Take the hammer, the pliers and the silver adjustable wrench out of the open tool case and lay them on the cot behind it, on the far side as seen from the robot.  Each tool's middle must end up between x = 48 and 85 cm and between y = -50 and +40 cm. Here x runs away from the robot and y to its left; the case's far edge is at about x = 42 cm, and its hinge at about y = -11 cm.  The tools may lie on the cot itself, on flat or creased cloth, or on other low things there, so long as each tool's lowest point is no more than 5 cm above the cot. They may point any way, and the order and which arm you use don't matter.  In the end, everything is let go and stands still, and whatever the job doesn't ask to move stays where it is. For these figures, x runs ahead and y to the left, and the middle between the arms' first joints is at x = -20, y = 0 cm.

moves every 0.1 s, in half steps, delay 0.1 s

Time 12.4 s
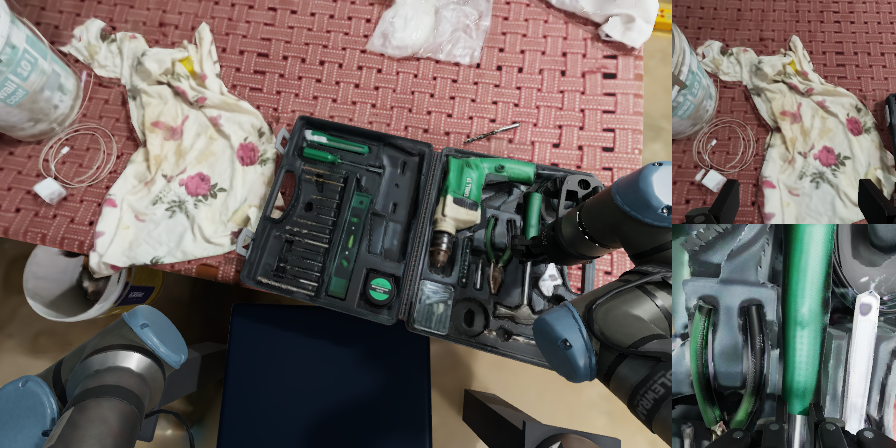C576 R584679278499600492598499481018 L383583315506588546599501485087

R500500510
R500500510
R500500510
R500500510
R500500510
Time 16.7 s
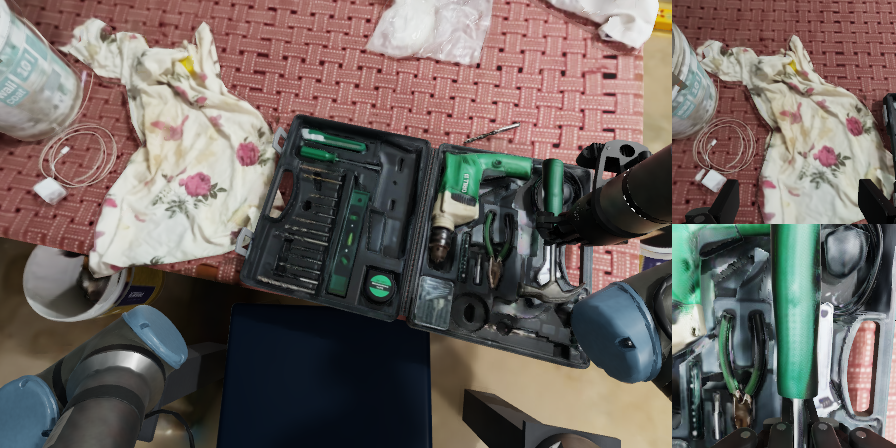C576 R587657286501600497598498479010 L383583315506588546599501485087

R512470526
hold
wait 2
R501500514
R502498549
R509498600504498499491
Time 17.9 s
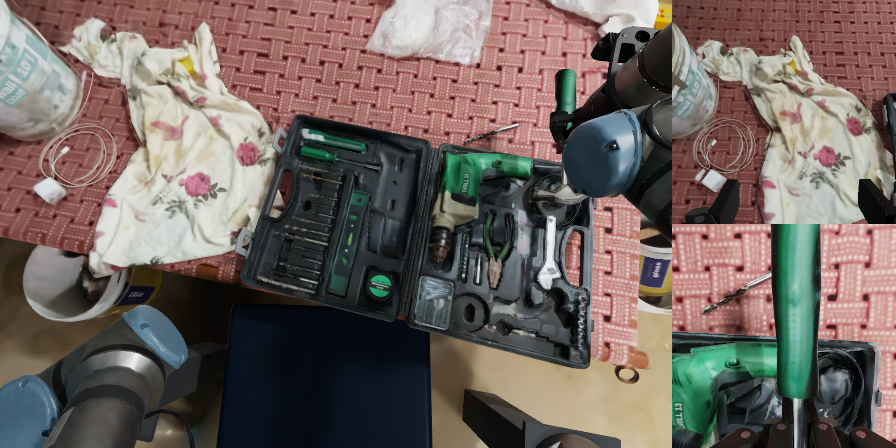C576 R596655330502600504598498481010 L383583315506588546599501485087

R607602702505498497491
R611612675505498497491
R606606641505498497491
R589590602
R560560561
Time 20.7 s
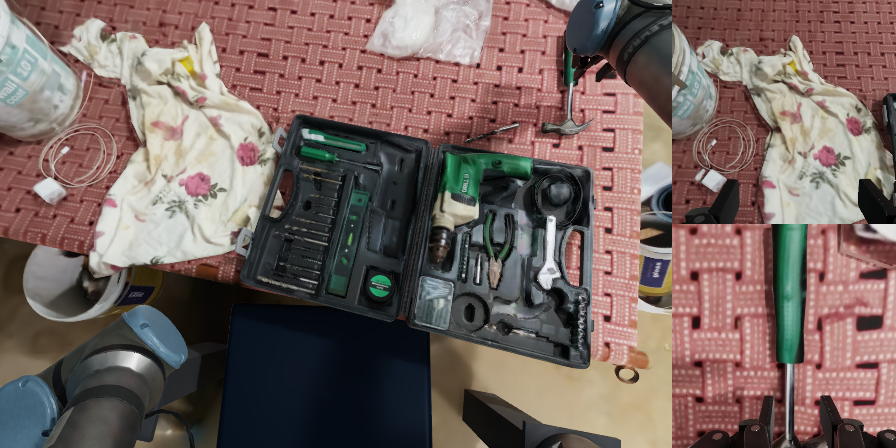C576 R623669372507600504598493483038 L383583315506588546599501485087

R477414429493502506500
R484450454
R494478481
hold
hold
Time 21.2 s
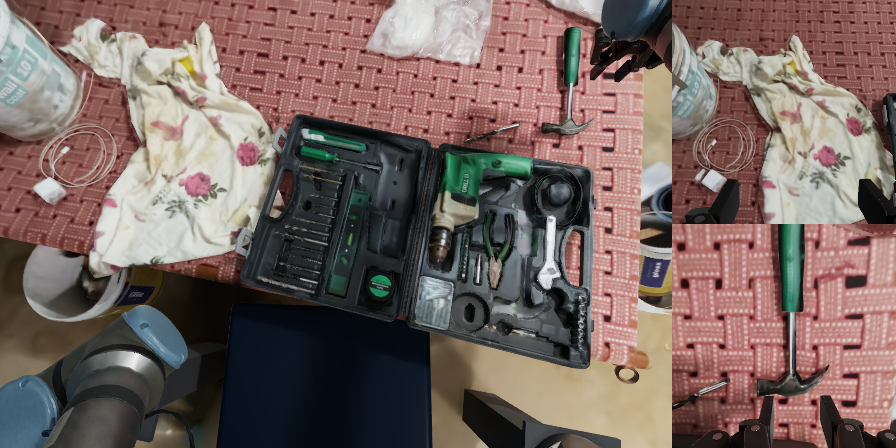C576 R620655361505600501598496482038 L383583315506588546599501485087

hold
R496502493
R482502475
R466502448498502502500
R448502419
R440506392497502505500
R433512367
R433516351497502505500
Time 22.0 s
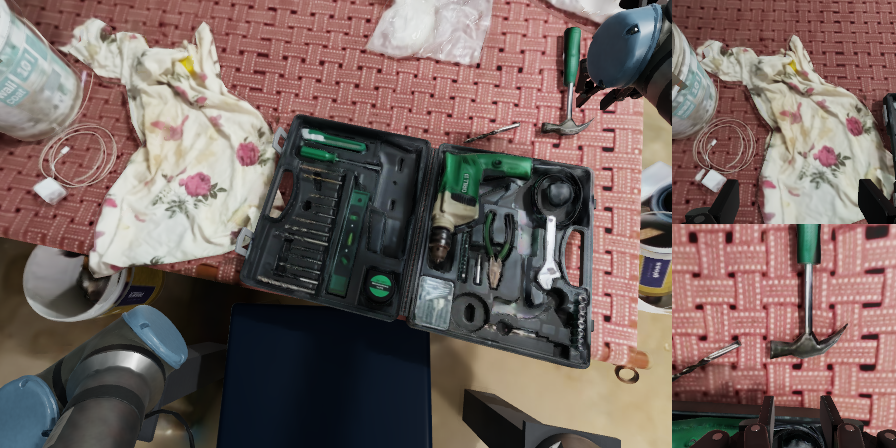C576 R611657345503600499598497481038 L383583315506588546599501485087

R436524336497502503500
R447530327495502503500
R456536323495502503500
R466540331
R475540346497502503500
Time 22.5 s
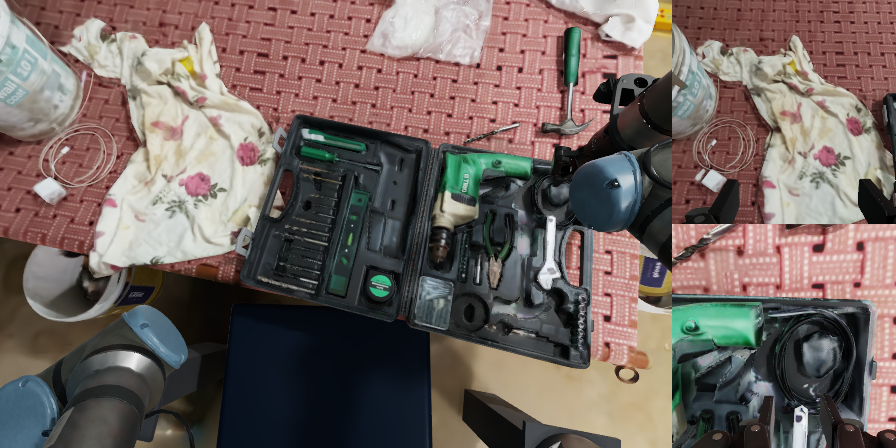C576 R598664308500600495598499480038 L383583315506588546599501485087

R484536368
R491528400497502503500
R495518438
R497508474
R499500494
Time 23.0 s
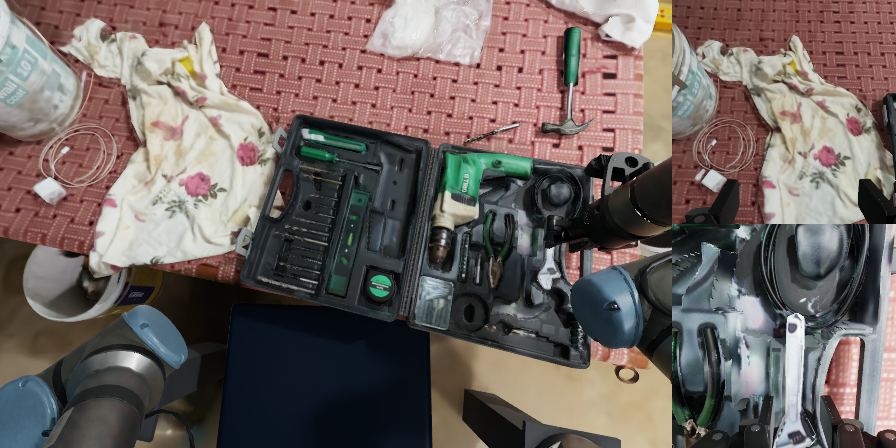C576 R596671283499600493598500478038 L383583315506588546599501485087

hold
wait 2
R499512496
R498524492
R499534494
R500534498
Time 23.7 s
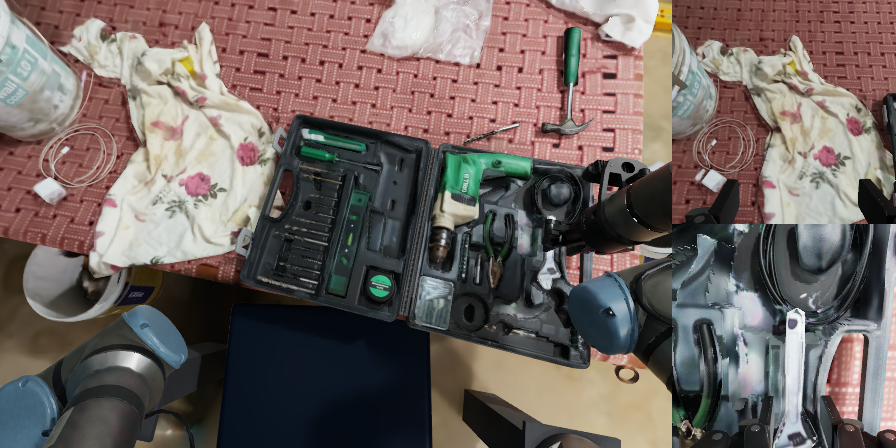C576 R595674282498600493598500478038 L383583315506588546599501485087

R500528500
R500522500
R500516498
R500512500
R500508498
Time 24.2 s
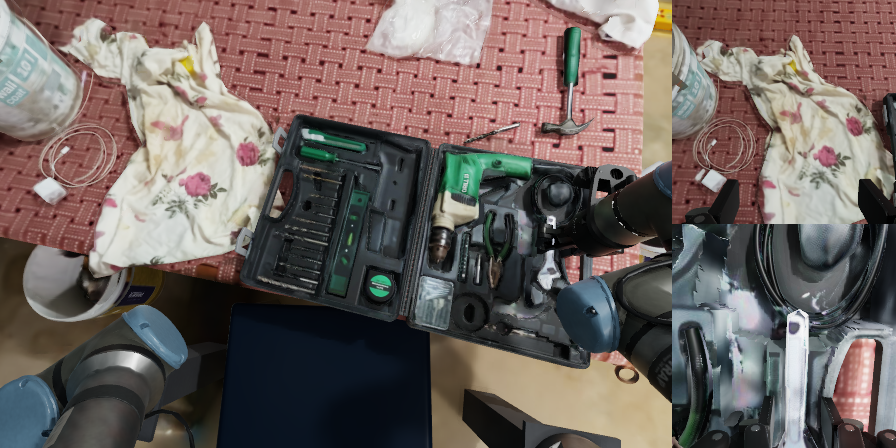C576 R595679282499600493598500478038 L383583315506588546599501485087

R500504500500500500463
R500502500500500500463
R500500500500500500464
R500500500500500500474
R500500500500500500474
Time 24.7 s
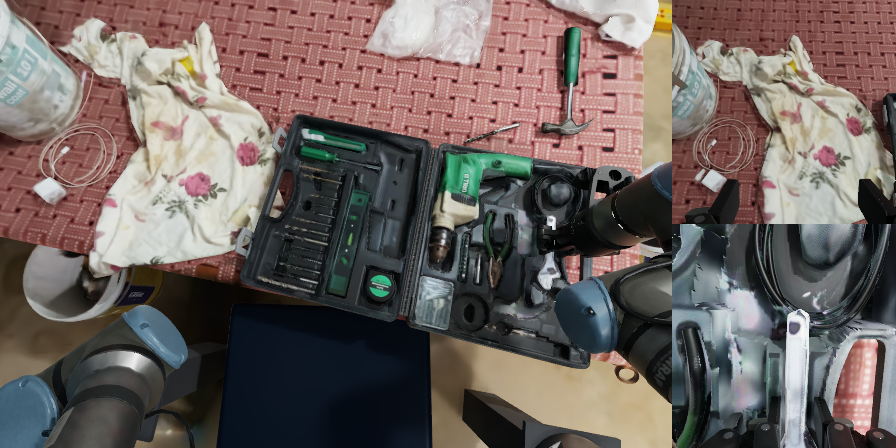C576 R595679282498600493598500478027 L383583315506588546599501485087

R500500500500500500474
R500498502
R500494502
R501488504
R501482506
R500460510
R501440512
R502406526503500497490
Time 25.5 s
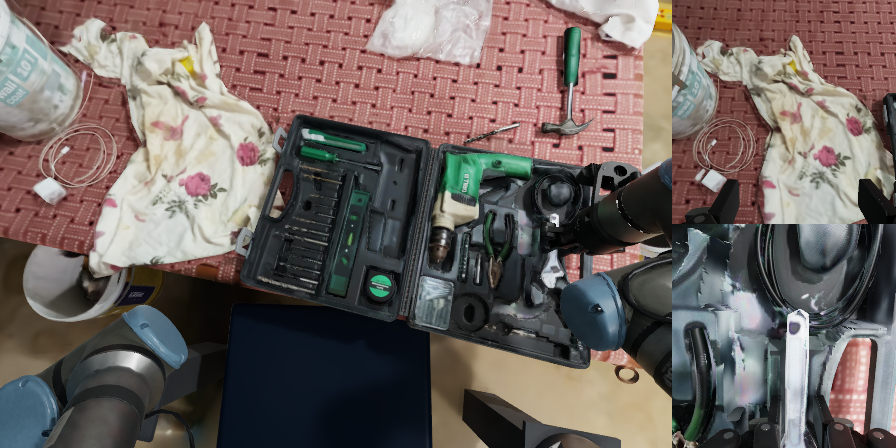C576 R595675283498600493598500478027 L383583315506588546599501485087

R504386536505498497490
R503380563507498496490
R505390579507496496490
R503434561505498497490
R502472526
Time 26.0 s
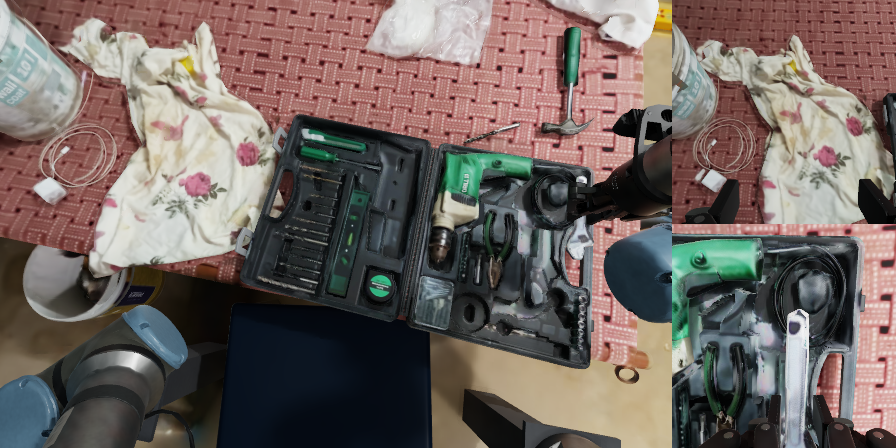C576 R596651294501600497598499480027 L383583315506588546599501485087

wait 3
R500500510
R498498539
R495498583502500500490
R492502626504498499490
R493512659
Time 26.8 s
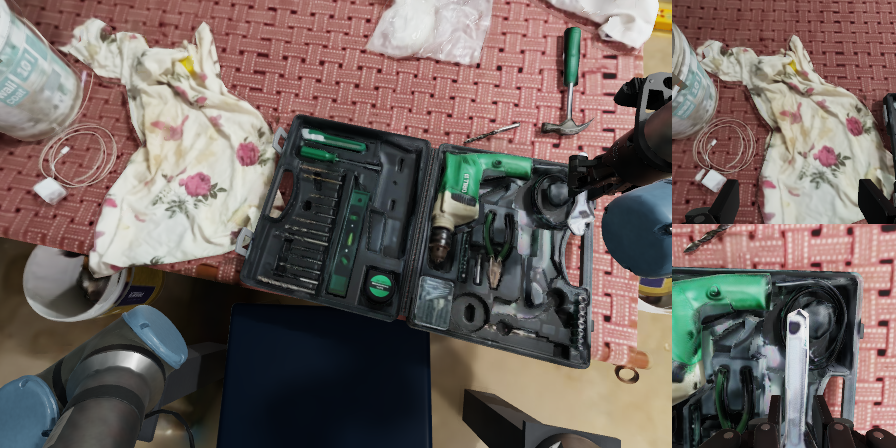C576 R595650305501600498598498480027 L383583315506588546599501485087

R496524683506498499490
R501542698
R507562703505498497490
R512580702505498497490
R519594686505496497490
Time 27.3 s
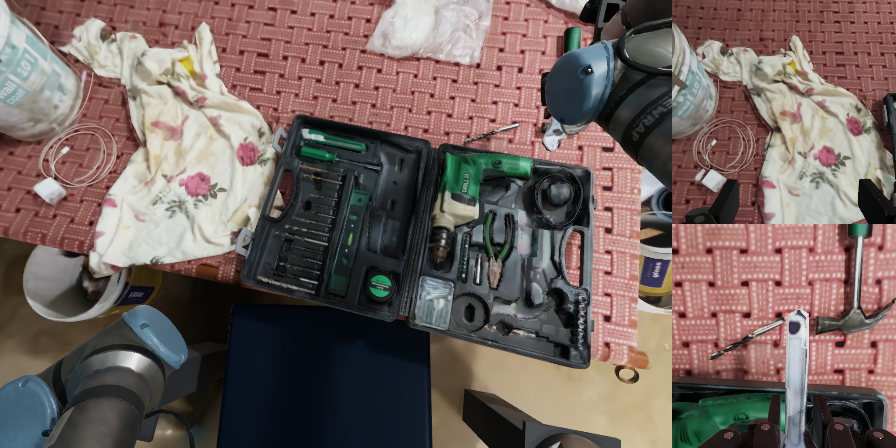C576 R595658347503600502598498481027 L383583315506588546599501485087

R524604669
R527604644503498497490
R524596613
R522576583
R513548550
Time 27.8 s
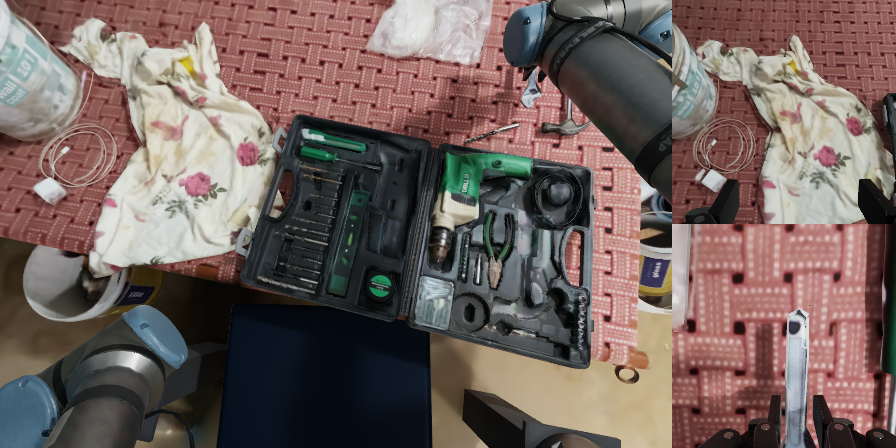C576 R600680381504600505598497483027 L383583315506588546599501485087

R507522521
R503506503
R502502502
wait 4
R500512500500498498490
R500524500
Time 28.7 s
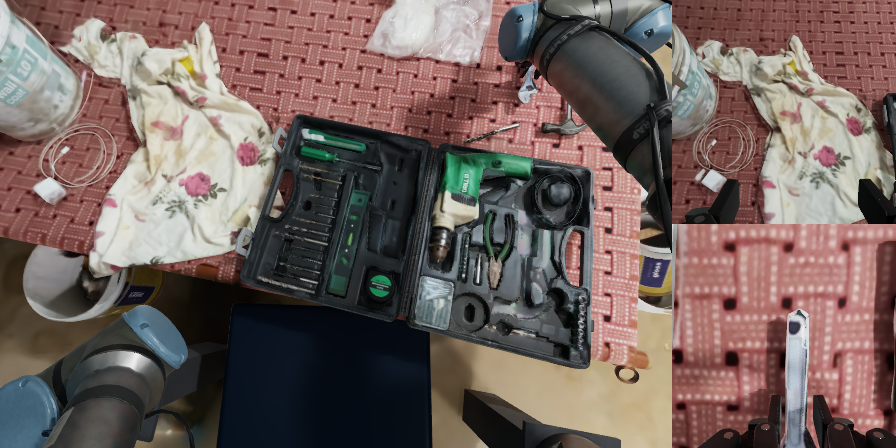C576 R601684385505600505598496483027 L383583315506588546599501485087

R500530500501500496490
R500526498
R500520498
R500514500
R500510498
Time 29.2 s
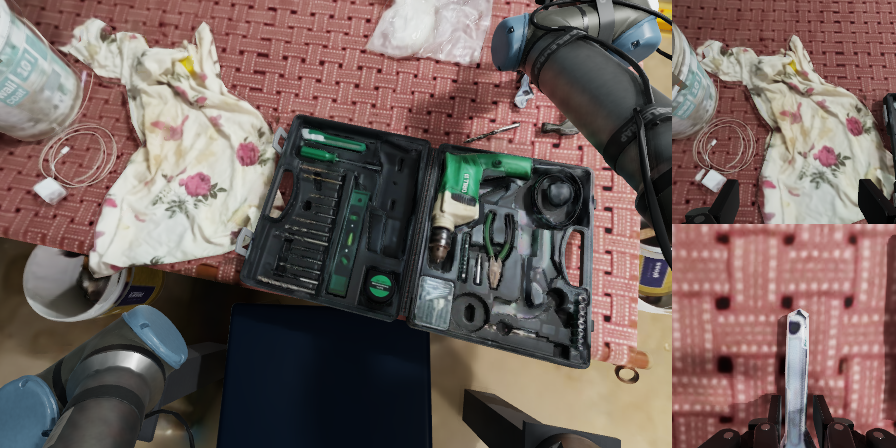C576 R602689385506600505598495483027 L383583315506588546599501485087

R500504498500500500533
R498502500500500500533
R498498500500500500533
R498496500500500500524
R500480498500500500512
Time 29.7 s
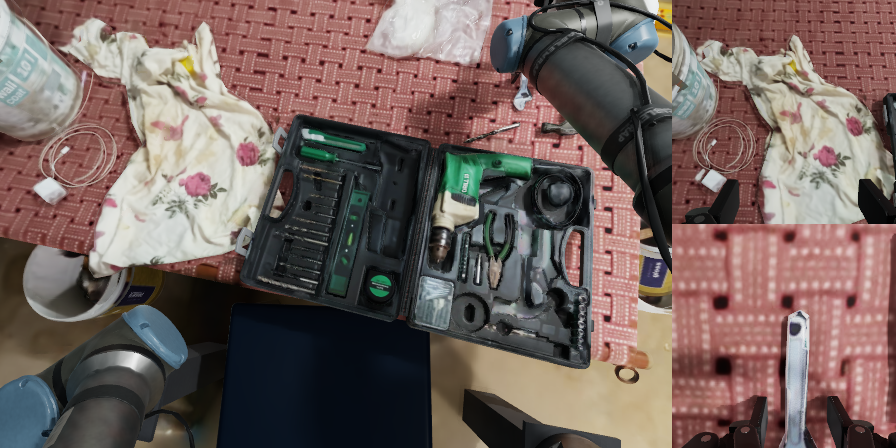C576 R602690385506600505598495483054 L383583315506588546599501485087

R500460500
R497422495
R496398491500500502500
R489384468497500503500
R481384449495502503500
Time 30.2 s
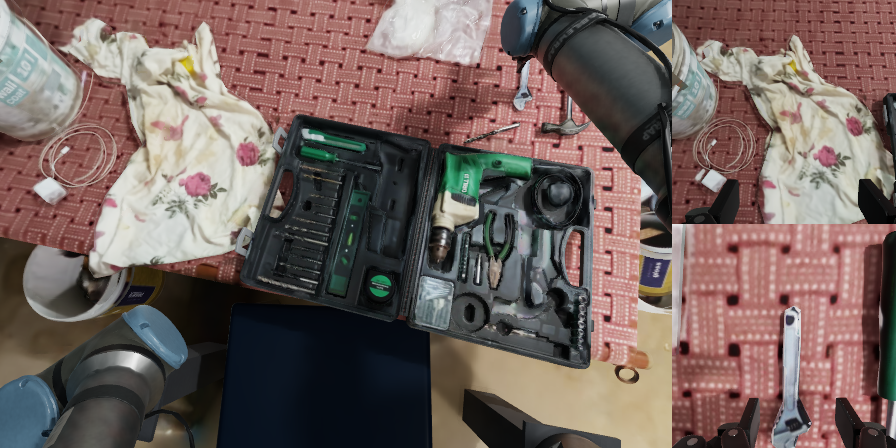C576 R601677383506600504598495483060 L383583315506588546599501485087

R477396431495502503500
R474410428495504505500
R484450454
R491476479
hold
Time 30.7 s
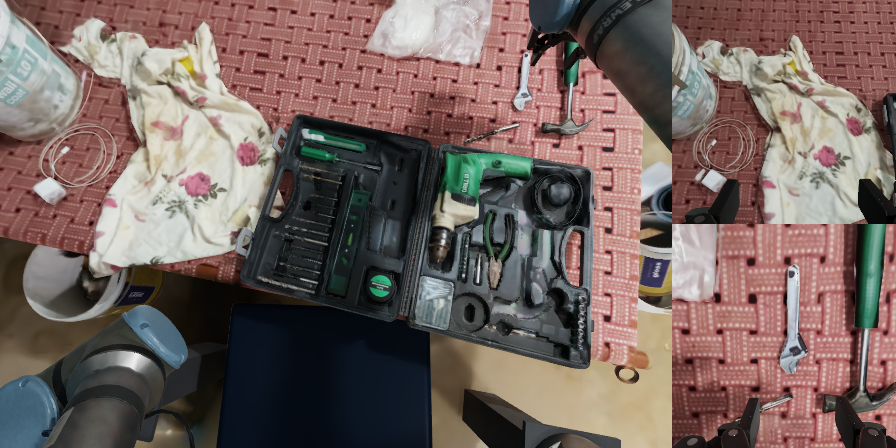C576 R597658371503600501598497481060 L383583315506588546599501485087

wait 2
R494500493
R481500478
R464502455498500500500
R446504428
R434508402497500503500
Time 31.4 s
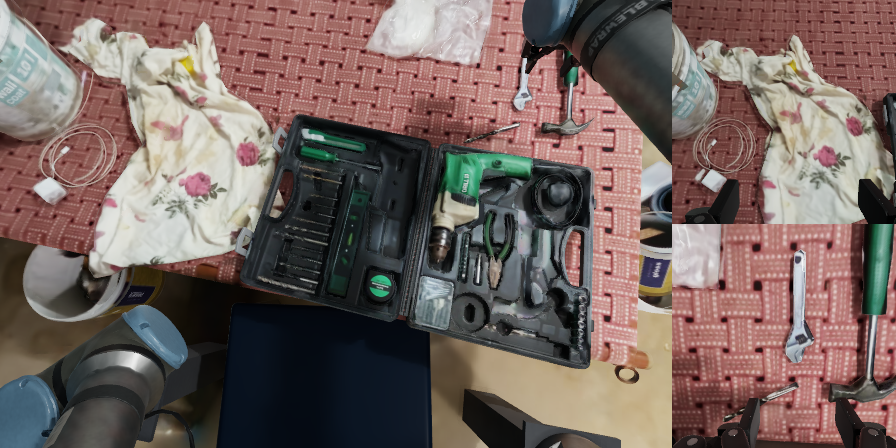C576 R593659366503600500598497481060 L383583315506588546599501485087

R429512376497502505500
R429514358
R434520342497502503500
R442526332
R455532326497502503500
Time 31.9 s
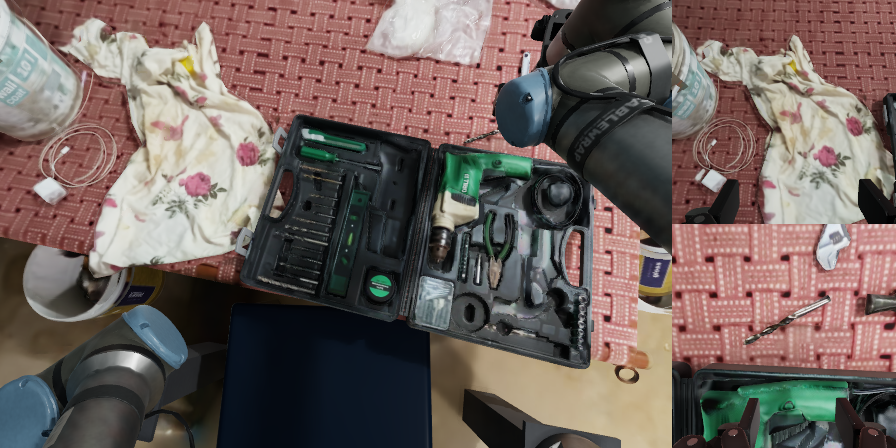C576 R578663336501600497598498480060 L383583315506588546599501485087

R465534327497502503500
R477536337495502503500
R487534353
R496532374
R498524404498502502500
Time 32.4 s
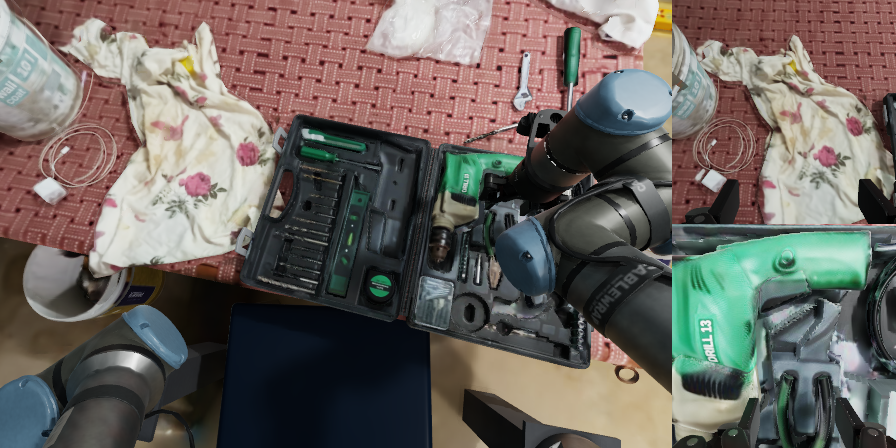C576 R572670299499600494598499479060 L383583315506588546599501485087

R500516441
R501506475
R501502494
hold
hold
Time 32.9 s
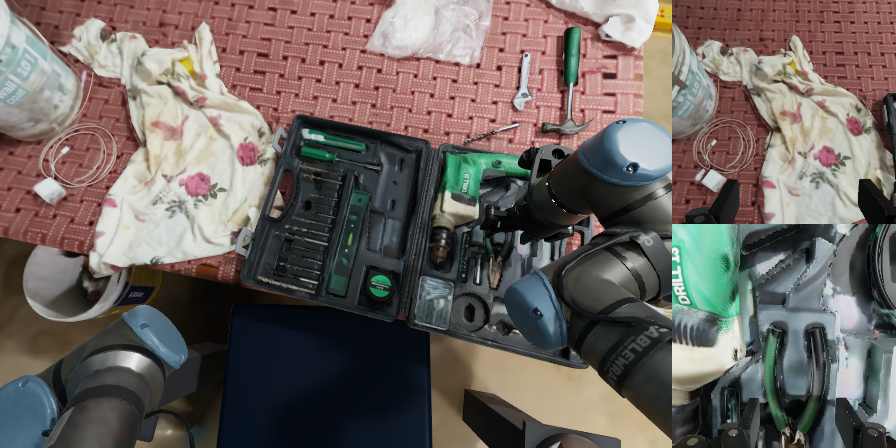C576 R572673289498600493598500479060 L383583315506588546599501485087

hold
R500506500
R500512500
R500518502
R500516500
R500512500
R500510500
R500512500
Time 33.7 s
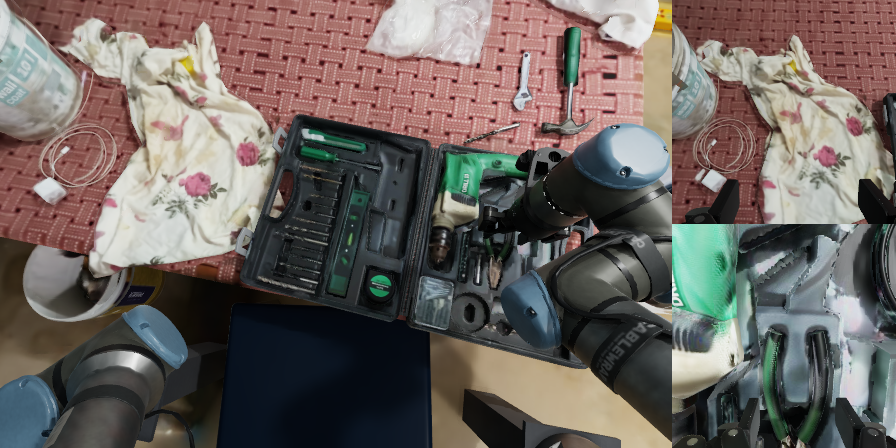C576 R572676289498600494598500478060 L383583315506588546599501485087

R500512500
R500512498
R500510500
R500510500
R500508500
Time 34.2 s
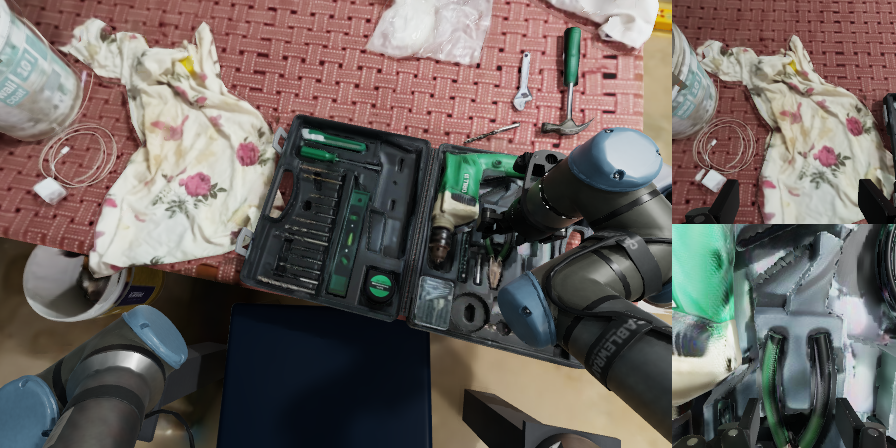C576 R572678289498600493598500478060 L383583315506588546599501485087

R500508500
R500508498
R500508500
R500506498
R500506500
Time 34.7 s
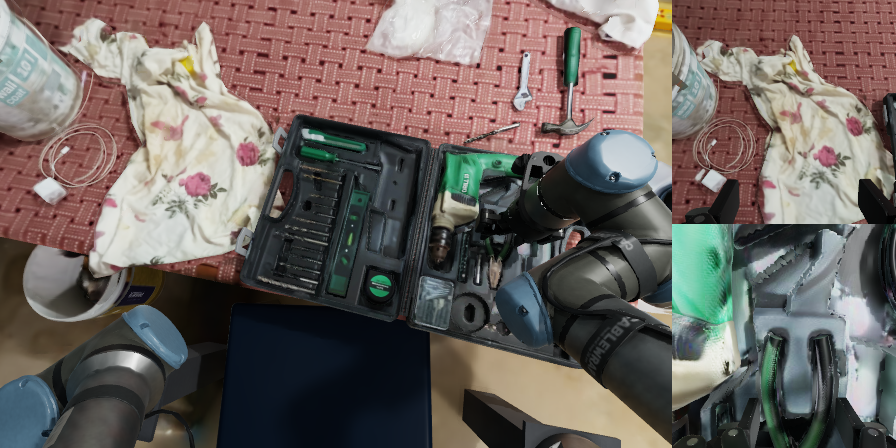C576 R572679289498600493598500479060 L383583315506588546599501485087

R500506500
R500506500
R502506500
R502506500
R500506500
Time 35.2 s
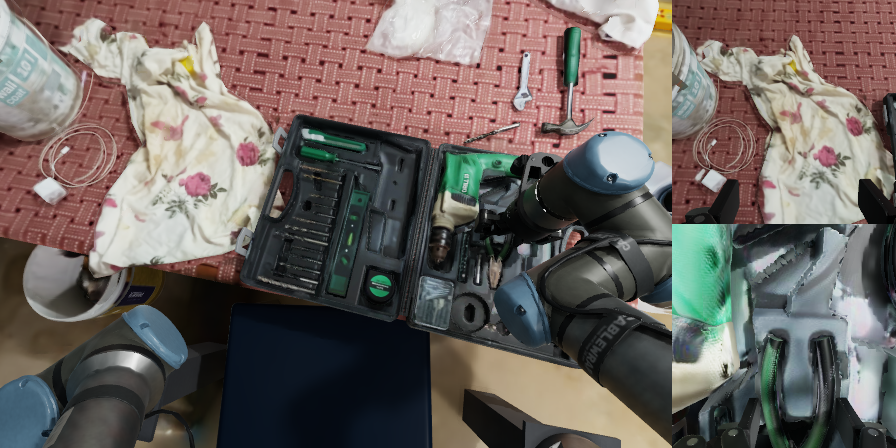C576 R572680289498600493598500478060 L383583315506588546599501485087

R500506498
R500506498
R500504498500500498460
R500504500500500498460
R500502500500500498460
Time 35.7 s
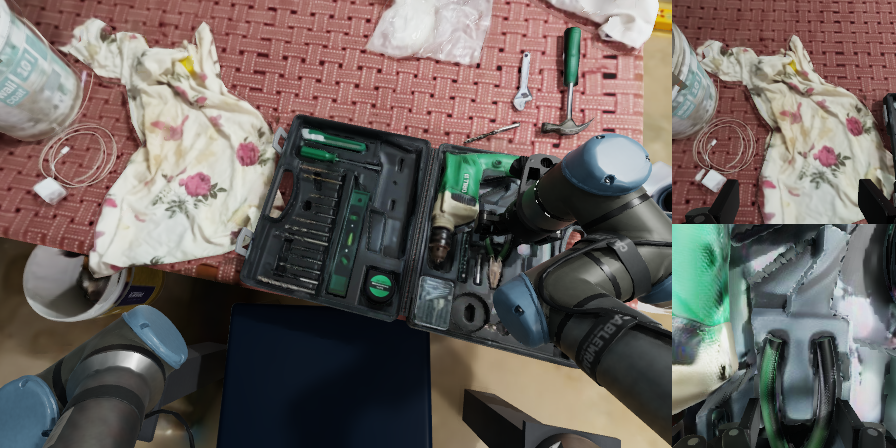C576 R572681289498600493598500479053 L383583315506588546599501485087

R502502502500500500460
R500498500500500500460
R500498500500500500460
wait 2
R500500502
R499500504
R499500506
R500500508
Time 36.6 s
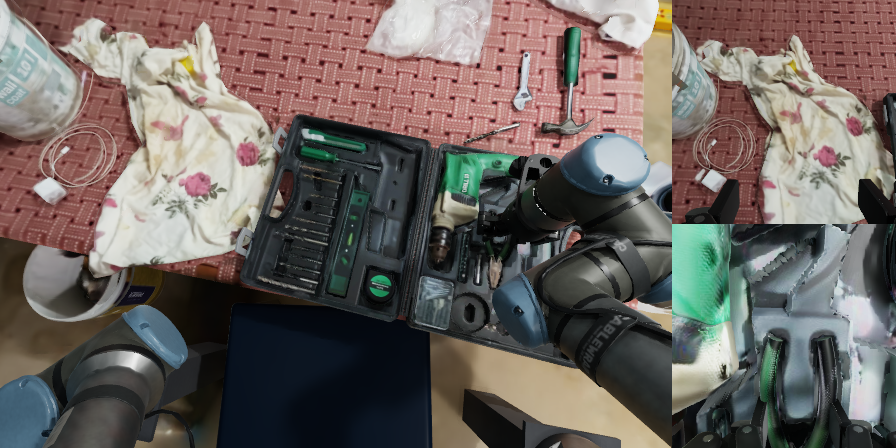C576 R572681289499600493598500479046 L383583315506588546599501485087

R498498511500498500490
R498498511
R498498511
R500500500500500500490
hold
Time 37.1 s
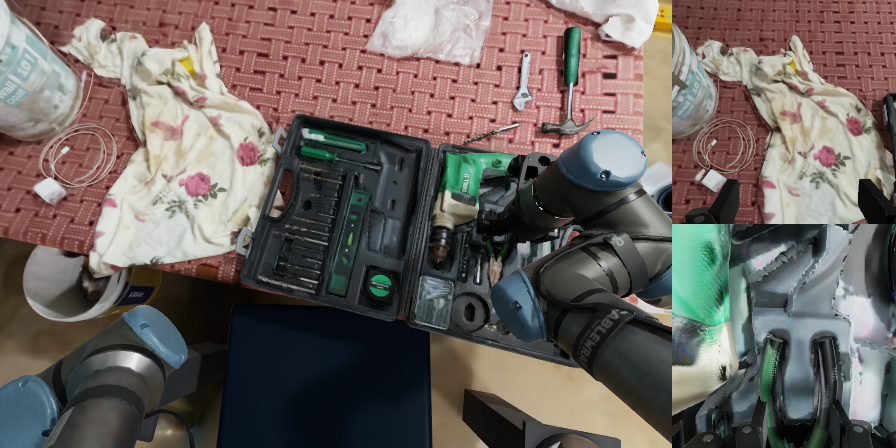C576 R572681289499600492598499479046 L383583315506588546599501485087

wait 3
R500498502
R500496502
R499496504
R499496506
R498498509
R498498511
R499498513
R499496513
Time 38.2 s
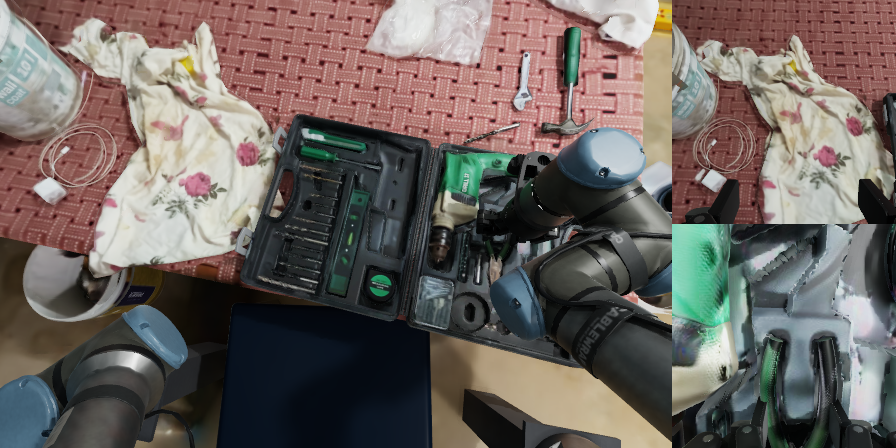C576 R572681289499600491598499479046 L383583315506588546599501485087

R497496515
R496498511
R497498513
R496498511
R496498511
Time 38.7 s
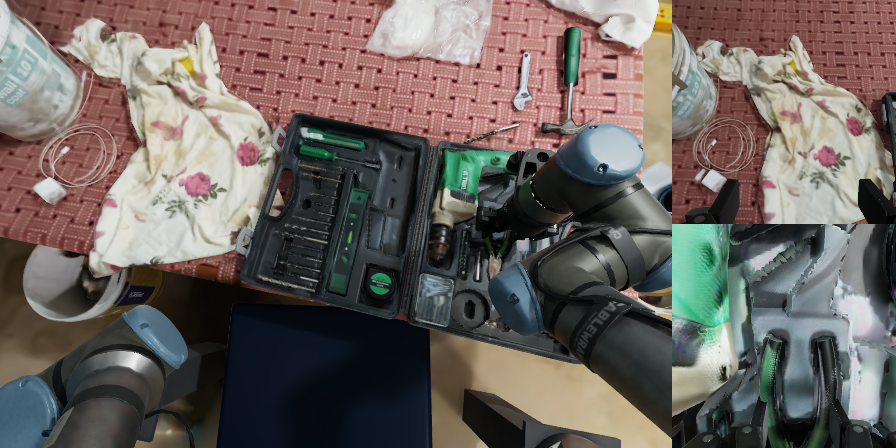C576 R572681291499600492598499479046 L383583315506588546599501485087

R498498511500498500490
R498498511
R498498509
R497498507
R499498504
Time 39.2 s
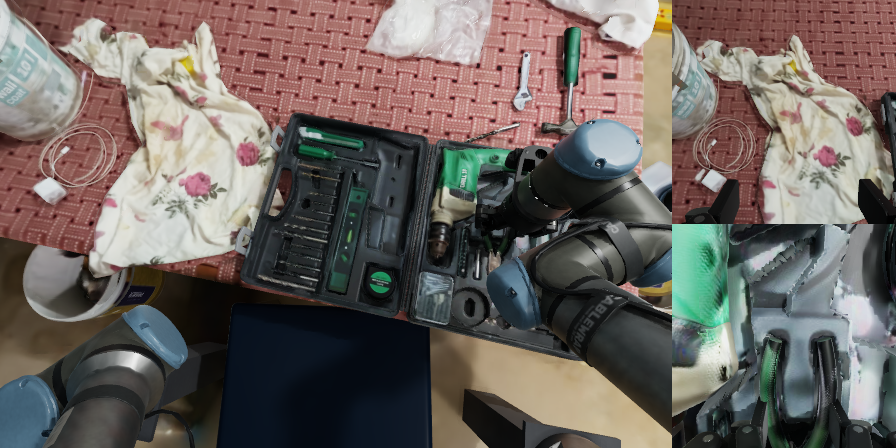C576 R571681292500600491598499480046 L383583315506588546599501485087

R499498504
R499498504
R499498504
R499498504
R499498504
R499496504
R500494502
R501486504502502502490
R501482506
R500460510502506500490
R498442511500506500490
R499406525502516500490
R500386537502522500490
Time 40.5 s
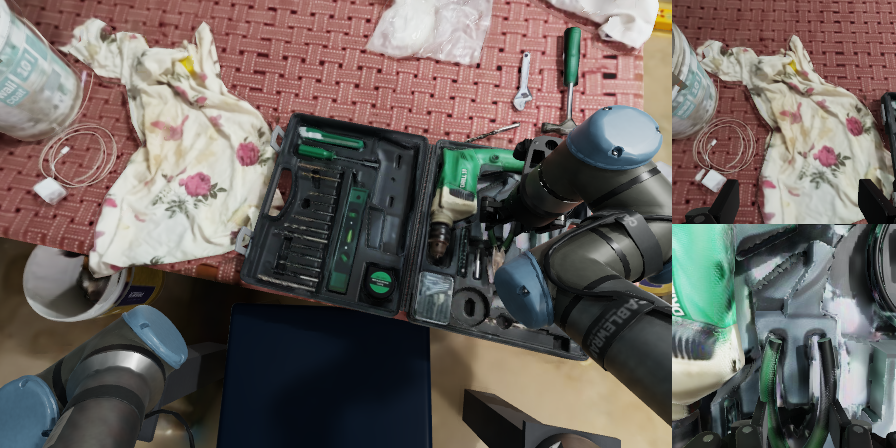C576 R572673293499600492597499476046 L383583315506588546599501485087

R501380563504534499490
R503388579504538499490
R502434559502526500490
R502472526500510500490
hold
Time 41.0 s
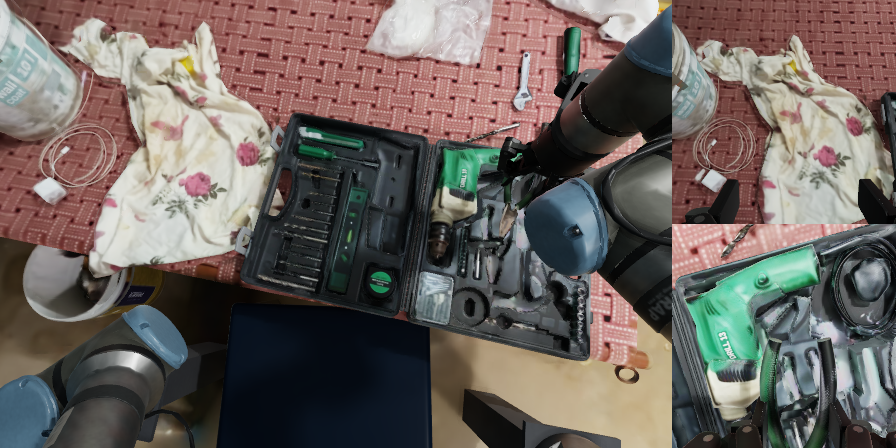C576 R572651306498600494590499456046 L383583315506588546599501485087

hold
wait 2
R497502517502504500490
R491508563502514500490
R486520626504528499490
R484540683503542497490
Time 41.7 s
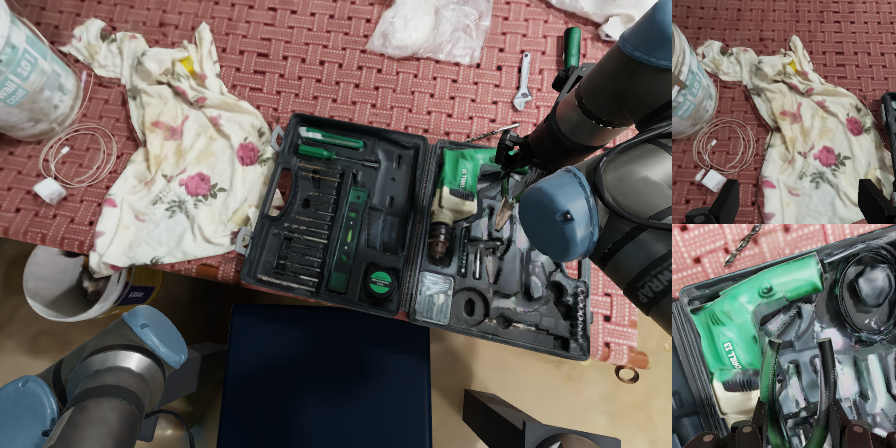C576 R571652312498600495587499452046 L383583315506588546599501485087

R491564717503550497490
R502590729503554497490
R516608717504554499490
R524616687504548499490
R527606644502540500490
